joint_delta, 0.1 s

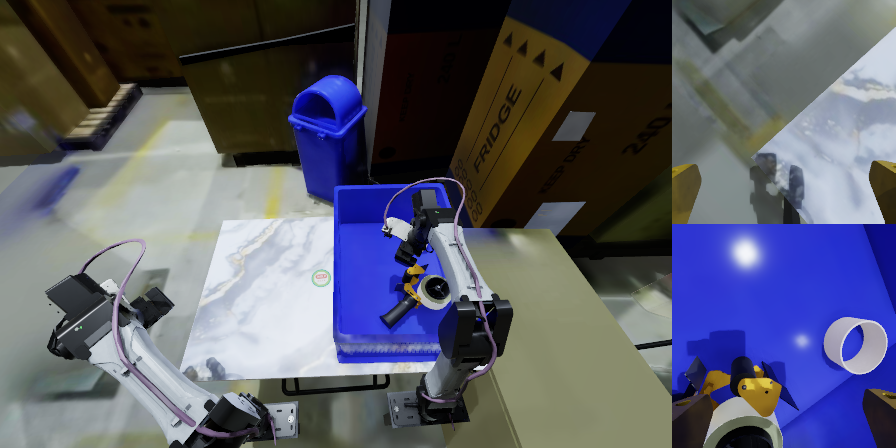R joints -2 102 98 -66 -3 -61, 407 -236 190, 35 4 -94, 81 -52 28, 86. L joints 51 75 90 -74 2 3, 191 456 285, 35 38 -86, 74 -68 0, 94. Camera -47 16 889, 62 -4 -78, -7 -100 -1

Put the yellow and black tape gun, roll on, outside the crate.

R490495491436529446501
